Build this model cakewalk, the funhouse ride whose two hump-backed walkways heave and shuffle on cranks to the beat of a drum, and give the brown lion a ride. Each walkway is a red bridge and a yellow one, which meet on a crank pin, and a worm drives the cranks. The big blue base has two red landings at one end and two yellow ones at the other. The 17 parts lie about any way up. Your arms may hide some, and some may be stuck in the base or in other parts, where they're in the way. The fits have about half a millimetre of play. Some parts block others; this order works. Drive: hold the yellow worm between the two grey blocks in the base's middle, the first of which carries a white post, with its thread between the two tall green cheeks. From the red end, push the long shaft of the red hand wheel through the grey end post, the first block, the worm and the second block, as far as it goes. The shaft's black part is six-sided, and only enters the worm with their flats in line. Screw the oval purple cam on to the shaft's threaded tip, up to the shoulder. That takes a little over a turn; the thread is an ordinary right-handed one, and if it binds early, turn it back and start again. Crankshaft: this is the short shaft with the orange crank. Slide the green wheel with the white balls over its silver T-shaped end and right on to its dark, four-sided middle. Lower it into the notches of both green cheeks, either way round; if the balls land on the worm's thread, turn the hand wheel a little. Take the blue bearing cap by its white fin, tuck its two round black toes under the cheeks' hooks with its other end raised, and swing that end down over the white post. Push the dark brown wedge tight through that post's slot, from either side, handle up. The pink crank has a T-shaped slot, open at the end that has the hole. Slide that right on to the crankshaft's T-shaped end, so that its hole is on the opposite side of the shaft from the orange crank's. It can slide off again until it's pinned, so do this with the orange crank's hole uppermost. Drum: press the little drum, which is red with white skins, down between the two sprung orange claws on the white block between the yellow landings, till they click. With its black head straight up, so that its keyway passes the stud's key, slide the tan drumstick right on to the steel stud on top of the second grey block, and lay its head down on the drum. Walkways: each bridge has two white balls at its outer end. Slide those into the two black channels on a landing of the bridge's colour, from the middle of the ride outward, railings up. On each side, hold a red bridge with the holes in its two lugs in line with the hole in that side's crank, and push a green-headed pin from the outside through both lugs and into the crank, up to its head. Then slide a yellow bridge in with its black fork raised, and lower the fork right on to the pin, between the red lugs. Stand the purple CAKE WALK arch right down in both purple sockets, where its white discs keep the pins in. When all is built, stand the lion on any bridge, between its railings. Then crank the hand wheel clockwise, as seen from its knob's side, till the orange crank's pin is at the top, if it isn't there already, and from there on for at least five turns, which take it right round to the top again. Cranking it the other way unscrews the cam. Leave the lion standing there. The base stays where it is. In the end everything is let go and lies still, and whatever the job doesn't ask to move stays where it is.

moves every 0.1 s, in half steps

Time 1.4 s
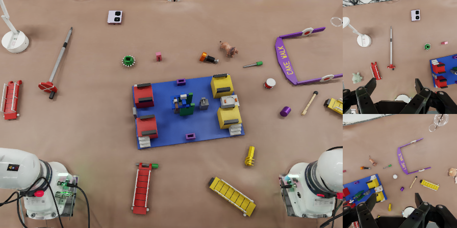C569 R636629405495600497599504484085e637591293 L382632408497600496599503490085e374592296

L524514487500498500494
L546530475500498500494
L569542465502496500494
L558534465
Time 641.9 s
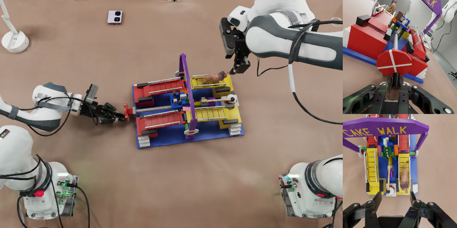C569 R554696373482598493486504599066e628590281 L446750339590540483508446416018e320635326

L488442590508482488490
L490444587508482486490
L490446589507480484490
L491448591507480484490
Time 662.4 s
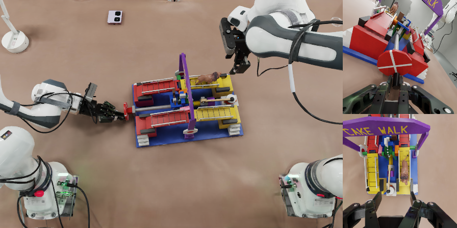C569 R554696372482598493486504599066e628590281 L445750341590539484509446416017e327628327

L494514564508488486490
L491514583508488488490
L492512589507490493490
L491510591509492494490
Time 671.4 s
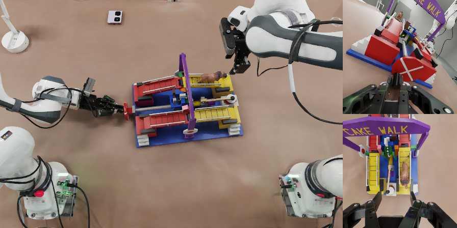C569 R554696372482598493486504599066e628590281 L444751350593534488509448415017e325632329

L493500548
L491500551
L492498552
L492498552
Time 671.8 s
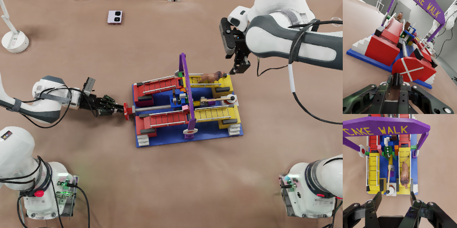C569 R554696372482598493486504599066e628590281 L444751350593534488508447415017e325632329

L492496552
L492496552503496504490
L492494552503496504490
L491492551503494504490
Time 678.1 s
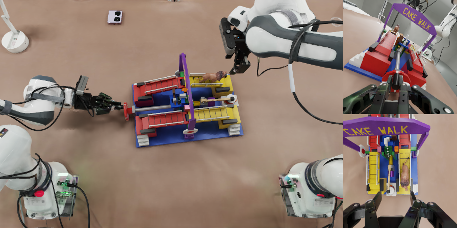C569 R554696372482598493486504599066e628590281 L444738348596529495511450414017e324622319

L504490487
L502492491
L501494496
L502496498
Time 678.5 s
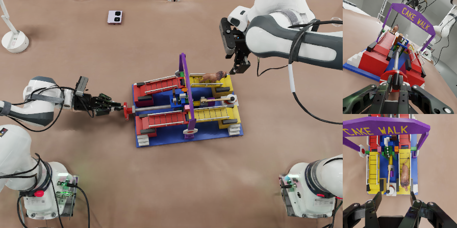C569 R554696372482598493486504599066e628590281 L444737348596529495511450414017e324622319

L502496498
L503498473495504507490
L505500450493510516490
L507504438492510514490
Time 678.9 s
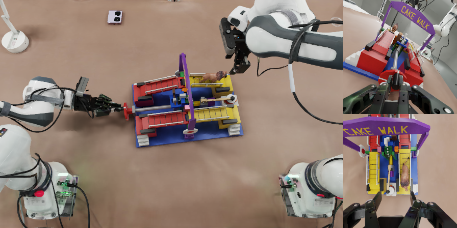C569 R554696372482598493486504599066e628590281 L445737345595531493511449415017e324621318

L507506431494508511490
L506506444495504507490
L506504448
L506504448
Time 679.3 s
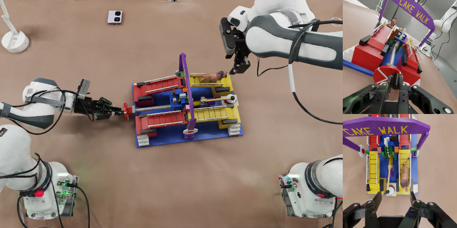C569 R554696372482598493486504599066e628590281 L445738342593535492512449415017e326619317

L506504446
L506504446
L508504444
L508506444
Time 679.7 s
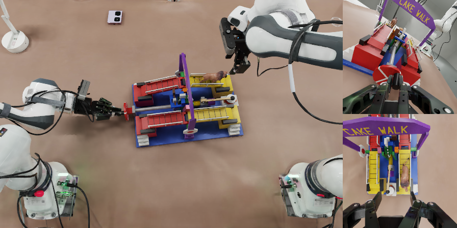C569 R554696372482598493486504599066e628590281 L445738342593535493512449415017e326619317

L508506444e517490505
L506508446496504499490e518490507
L507510450496506499490
L506512454496506499490
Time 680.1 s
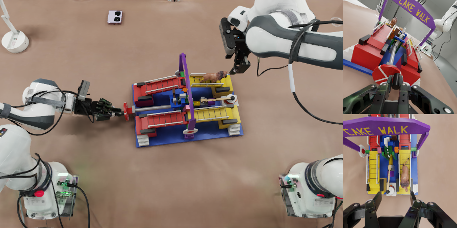C569 R554696372482598493486504599066e628590281 L445739341593535493512449415017e326619318

L504514458496506499490
L506518464496504499490
L504522469
L503522473
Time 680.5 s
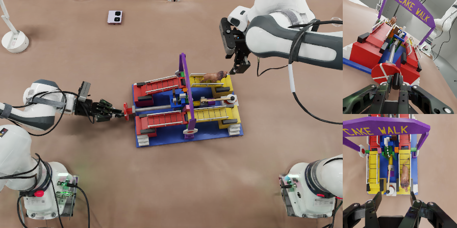C569 R554696372482598493486504599066e628590281 L445739340593535492512448415017e326619319

L504524477
L503528483
L502530487
L502528489
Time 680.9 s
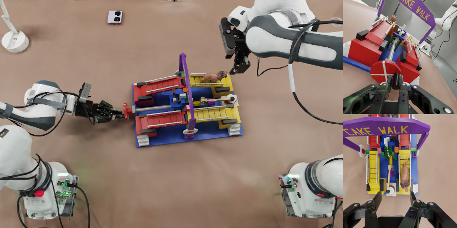C569 R554696372482598493486504599066e628590281 L445741339593535491512447416017e327620320

L502524491
L500520492
L501518494
L501518494
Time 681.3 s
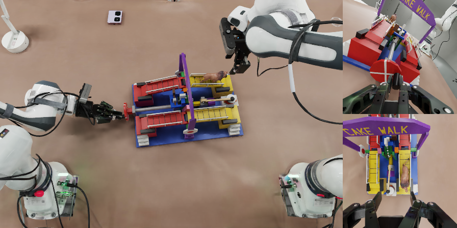C569 R554696372482598493486504599066e628590281 L445742339593535491512447416017e327621321

L501518494
L501518494
L501518494
L501516494
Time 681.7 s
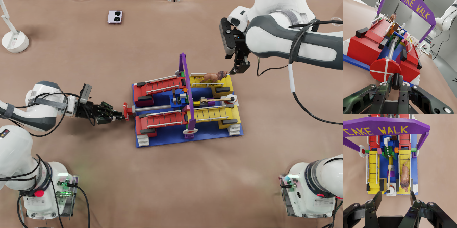C569 R554696372482598493486504599066e628590281 L445743338593535490511447416017e327621321

L501512496
L502506498
hold
hold
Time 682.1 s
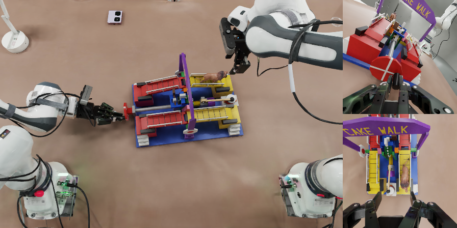C569 R554696372482598493486504599066e628590281 L445744338593534490511447416017e327623323

hold
hold
L500498500500502500525
L500498500500502500525
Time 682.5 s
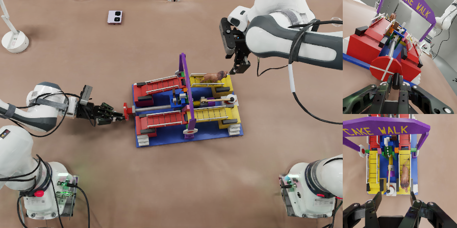C569 R554696372482598493486504599066e628590281 L445744338593534490511448416020e327623323

L500498500500502500525
L502498500500500500518
L502494502500500500507
L503494504
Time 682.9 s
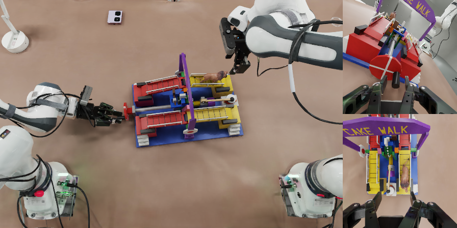C569 R554696372482598493486504599066e628590281 L445744338593535490510448415042e327623323

L503494504
L503494504
L503494504
L503494504
L503494504
L503494504
L503494504
L501496504
L499498504
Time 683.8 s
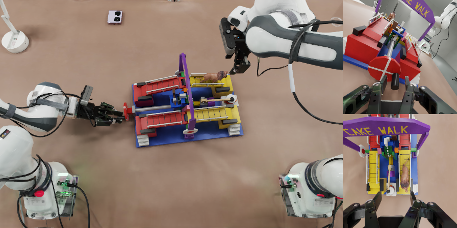C569 R554696372482598493486504599066e628590281 L446744338593534489510448415042e327623323

L497498505
L497500505
L497500505
L497500505
L497500505
L497500505
L497500505
L497498505
L497498505
L499498504
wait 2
L482492503
L469486506
L442476507
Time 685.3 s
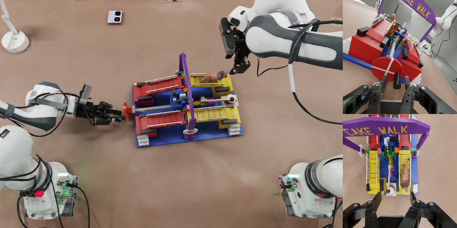C569 R554696372482598493486504599066e628590281 L444743339593534491511448416042e327622321

L425470502
L422470494
L426474487
L440478483499506504500
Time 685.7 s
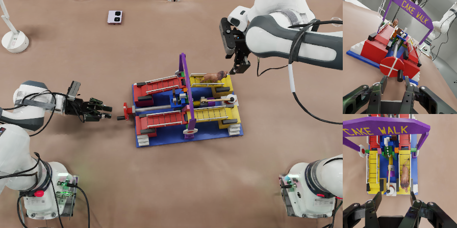C569 R554696372482598493486504599066e628590281 L434739342594533493512448416042e327615313

L454482482499506504500
L463486485498506502500
L469488486500506502500
L473488487500506500500e533468482
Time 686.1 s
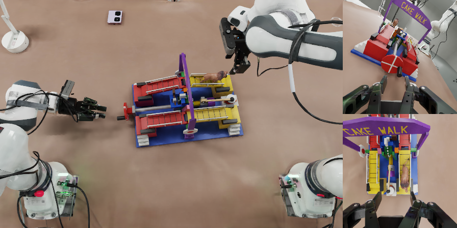C569 R554696372482598493486504599066e628590281 L429738341594534492512448416042e330609308

L475488488
L473488489
L472490491
L474492491
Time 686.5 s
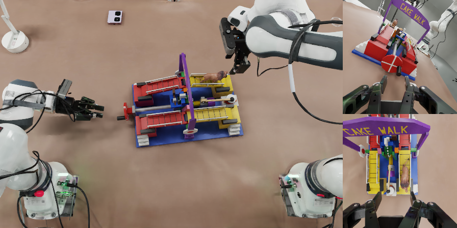C569 R554696372482598493486504599066e628590281 L426736341594534492511448415042e332607307

L480494492
L486496490
L490496490
L492496489
L492496489
L492496489
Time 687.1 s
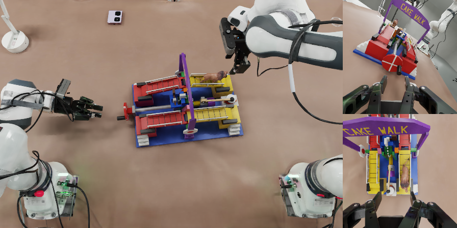C569 R554696372482598493486504599066e628590281 L425736341593535491511448415042e333606306

L492496489
L490498492
L491500494
L493500497
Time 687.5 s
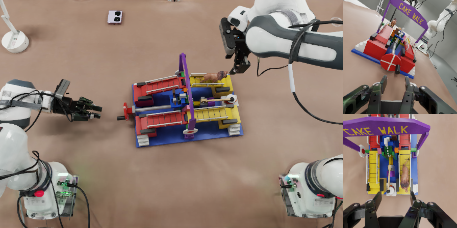C569 R554696372482598493486504599066e628590281 L425736340593534490510448415042e334605305

hold
hold
hold
hold
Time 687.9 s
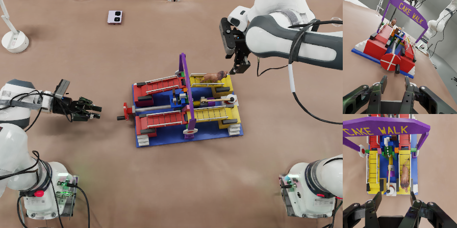C569 R554696372482598493486504599066e628590281 L424736340593534490510448415042e335605305

hold
hold
hold
hold
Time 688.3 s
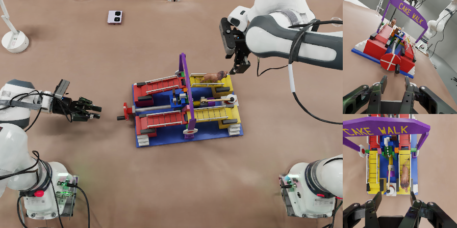C569 R554696372482598493486504599066e628590281 L424736340593534490510448415042e335605305

hold
hold
hold
hold
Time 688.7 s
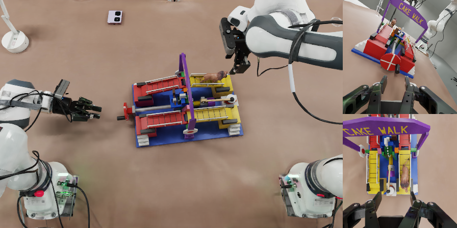C569 R554696372482598493486504599066e628590281 L424736340593534490510448415042e335605305

hold
hold
hold
hold
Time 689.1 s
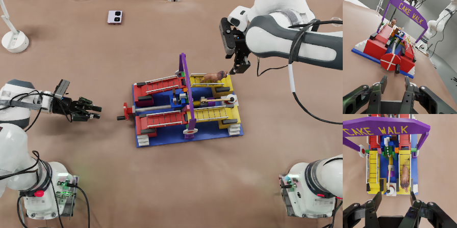C569 R554696372482598493486504599066e628590281 L424736340593534490510448415042e335605305

done
